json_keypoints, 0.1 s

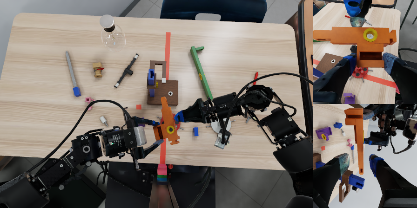R 225 -39 225, -24 90 -37, -14 35 93, 31. L 186 12 200, 28 -89 -37, -96 -28 -6, 40. Camera 143 19 762, 22 1 -98, 6 -100 0
{"right": {"points": [253.2, -146.5, 270.3, 228.3, -47.9, 201.6, 221.0, -29.9, 249.2]}, "left": {"points": [152.7, 118.1, 244.8, 157.6, 3.4, 198.8, 214.9, 20.1, 202.1]}}

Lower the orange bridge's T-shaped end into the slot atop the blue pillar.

{"right": {"points": [250.3, -137.5, 269.0, 225.3, -39.1, 200.3, 218.3, -21.4, 246.2]}, "left": {"points": [152.6, 118.0, 244.8, 176.8, 8.9, 199.9, 196.0, 14.5, 201.1]}}
